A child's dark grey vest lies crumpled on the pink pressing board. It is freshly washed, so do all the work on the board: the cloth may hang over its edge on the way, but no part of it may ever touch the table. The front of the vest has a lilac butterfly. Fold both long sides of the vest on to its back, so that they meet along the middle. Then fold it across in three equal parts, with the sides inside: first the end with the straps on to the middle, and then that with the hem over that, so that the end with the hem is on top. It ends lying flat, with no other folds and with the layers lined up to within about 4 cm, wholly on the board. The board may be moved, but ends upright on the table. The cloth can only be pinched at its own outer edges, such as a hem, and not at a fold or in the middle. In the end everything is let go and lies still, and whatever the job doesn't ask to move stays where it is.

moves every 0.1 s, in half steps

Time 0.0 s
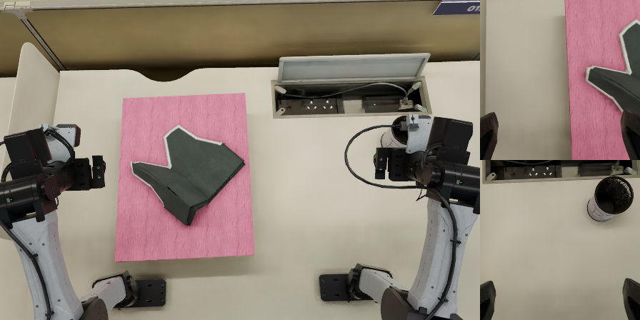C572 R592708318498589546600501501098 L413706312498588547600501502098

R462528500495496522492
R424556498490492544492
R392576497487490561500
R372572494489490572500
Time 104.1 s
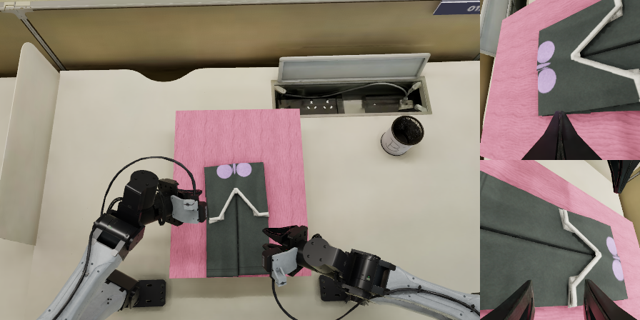C572 R518737275422553533499446584039 L478733308568563538505548412000

R479538401393494519500 L564480587412524458500
R481550401391494513500 L570490589416516462500
R487564403387494509500 L570504593417508466500
R493558428416494502500 L572518591417502468500
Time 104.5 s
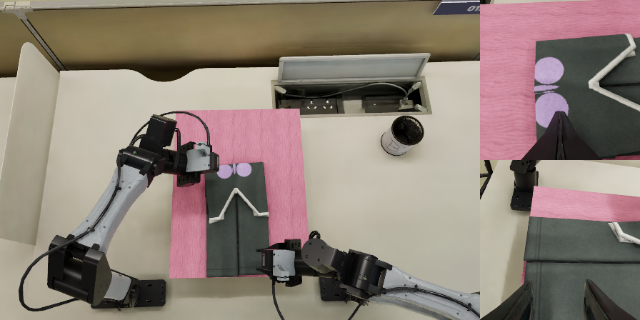C572 R514740263414552504500492600039 L489740323577564501502499400000

R502546452446496495500 L572528593417498470500
R503530472470498495500 L547510564445496477500
R505526482484498493500 L524490535471496481500
R507528488490498494500 L509466514491498486500
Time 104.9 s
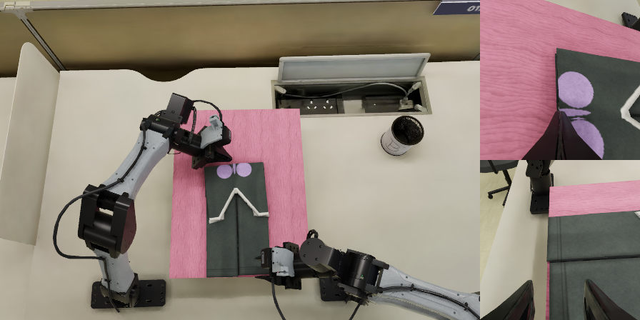C572 R513741259414551496499507600039 L496746332581557485503470405000

R506528490492498494500 L505464512497498488500
R504524492494498494500 L501474512498500490500
R502514496 L500478510498500492500
R502508498 L500484510500500492500
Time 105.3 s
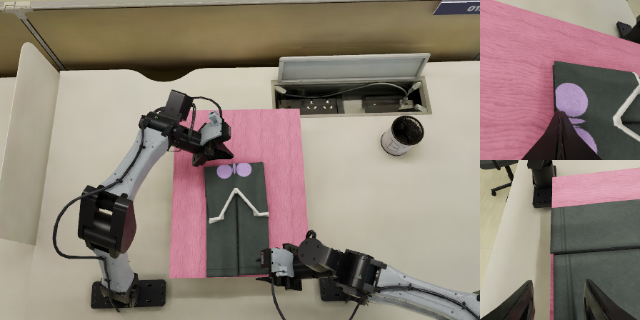C572 R514744258416553494499510599039 L497743332583554484502469405000

L498494508
L498502504
L500504504
hold
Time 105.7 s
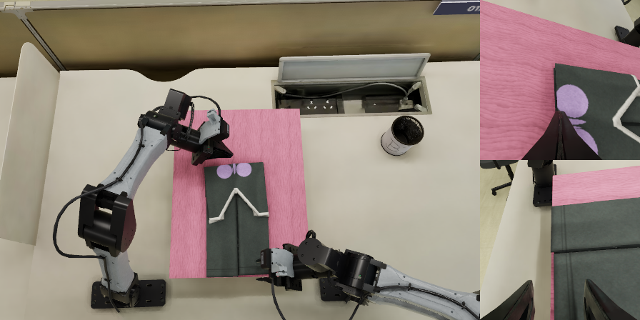C572 R514745258416553493499510599039 L496743333584552484502468405000

hold
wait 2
R482508495496498504500 L518522507498494498500
R466516490490498508500 L535544514494486494500
R474538491488498503500 L536568496482486497500
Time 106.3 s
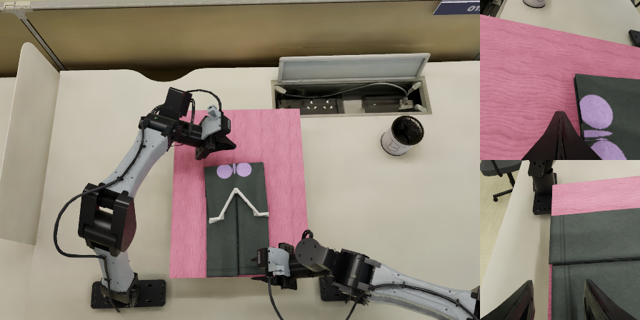C572 R511746259413549493498511599039 L499744339587549492504477403000

R492556490488498497500 L529580471470490503500
R500546492492500496500 L522560467474496505500
R500530494 L513540471480498505500
R500518496 L507526476486498505500
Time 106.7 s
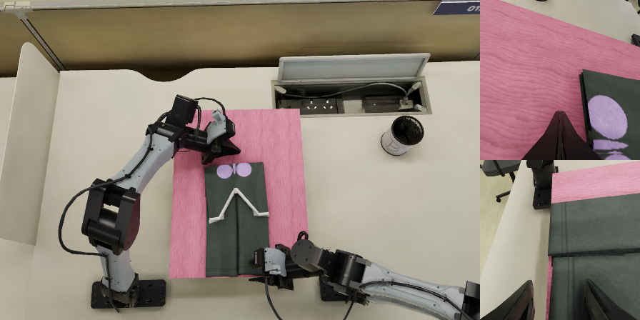C572 R510751258413549491498514599039 L501750338587548492508470405000

R502516496 L505522478488500503500
R502514496 L505522476490502504500
R502514494 L505522476490502504500
R502514494 L505518480492502504500
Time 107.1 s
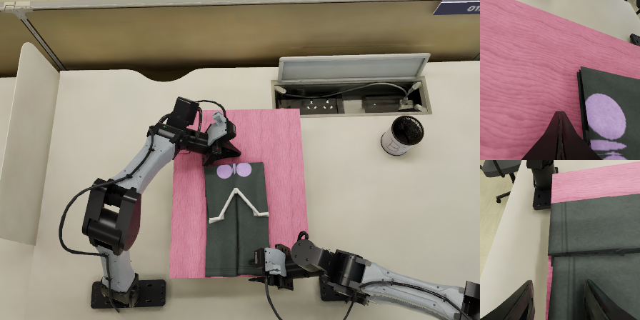C572 R510751258413548491498514599040 L502752336587549490508467406000

R502514496 L505512488
R502514496 L500508494
R504514496 L498506498
R504514496 L498504500
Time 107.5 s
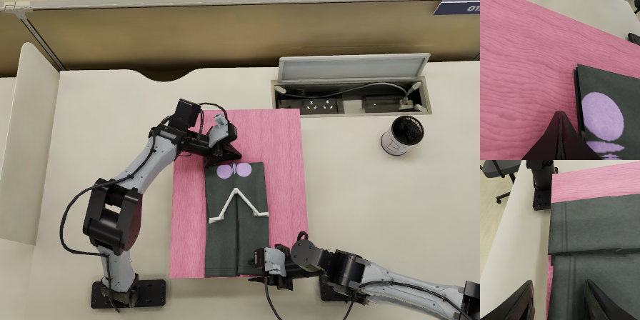C572 R509751258413548491498514599040 L502753335587549489507465406000

R504514496
R504512496
R504512496
R504512496498500496461
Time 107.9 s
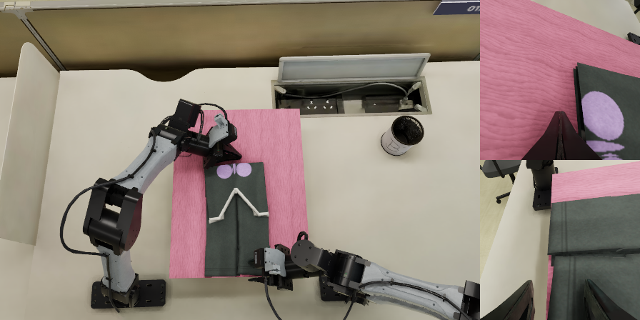C572 R509751258413548491498514599028 L502753335586549488508465407000

R504512496498498496461
R504512496498498496484
R504510502500502496490
R504510502500502496490
R504508502500502496490
R504508502
R504508504
R502506504
R502506502
R502506502
R504506502
R504506502
R502506502
R502464508480500497490
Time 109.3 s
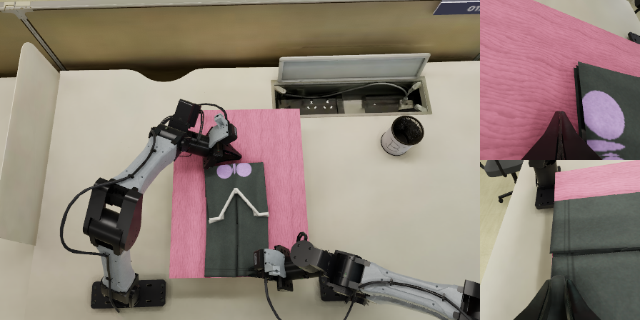C572 R510752257414549490497516599012 L502753335586549489508465407000

R501424512458502496490
R497386520442502501490
R487358521437500511490
R478332535443498521490
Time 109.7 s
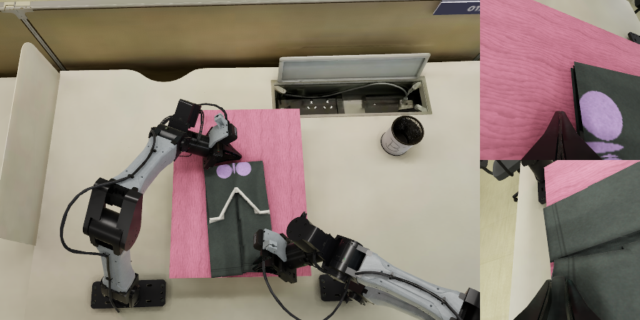C572 R512745261420555478508546588012 L502753335586549489508465407000

R478324545449494526490
R481336559455492526490
R483348569461490526490
R484364583471490529490
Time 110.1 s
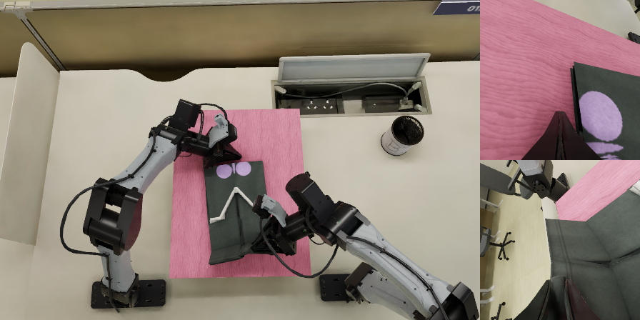C572 R511730273419547465514573566011 L502753335586549489508465407000

R484376595480490533490
R485398605492490534490
R485416615502490534490
R484438621514492535490 L498498508
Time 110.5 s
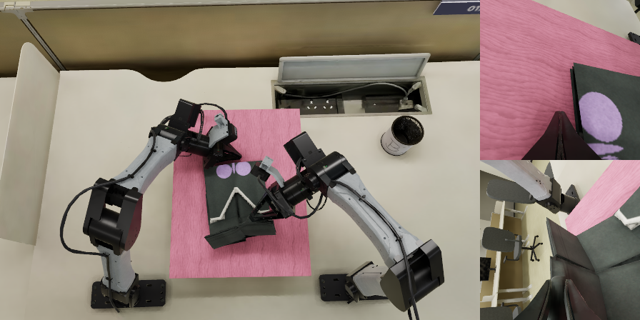C572 R510723289419538455514587548011 L502753335586549489508465407000

R486456625524492535490 L493496514
R488478622528494533490 L491496518
R488496622533496532490 L491496520
R491516614531496529490 L489496518
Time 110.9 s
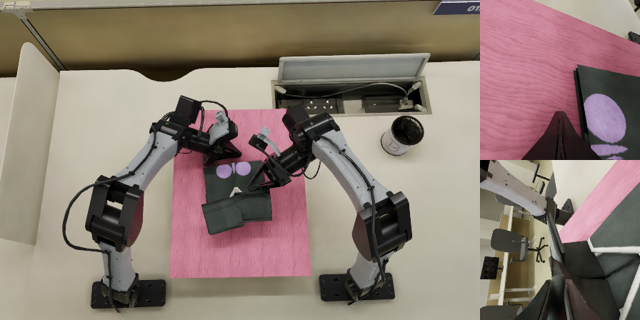C572 R508727307418533453509588546011 L502753337586550488507464407000

R493530608527498525490 L491496512
R493548600525498521490 L494498506
R496560592523498519490 L496498502
R497530564523500517490 L496498502
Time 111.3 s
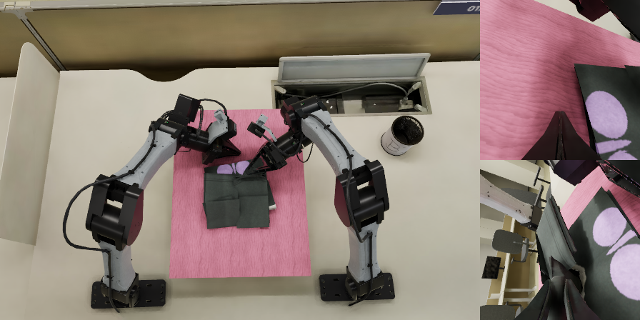C572 R507739320417528452505590544011 L501753338586550488507465406000

R500498542525500517490 L496498502
R501480528527498513490
R501480526528498511490
R501484524524500509490
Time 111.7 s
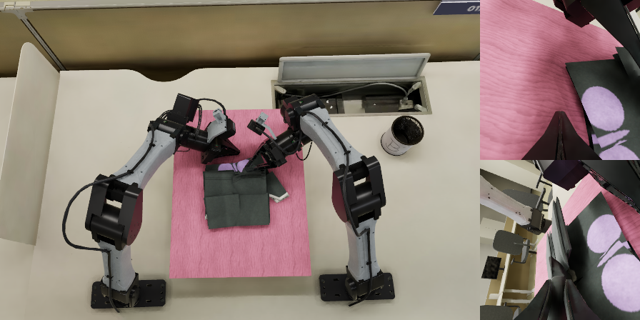C572 R507740321416527453502589546011 L501752338586549488507465407000

R503486524522500507490
R503488520518500507490
R503490514514500505490
R502496506508500502490
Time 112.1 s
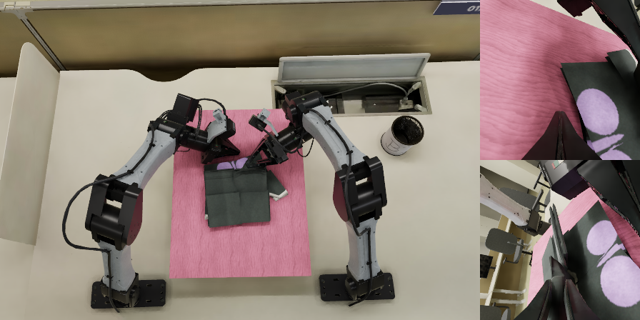C572 R508738324415528455500585553011 L501752338586549488507465407000

hold
hold
hold
hold
hold
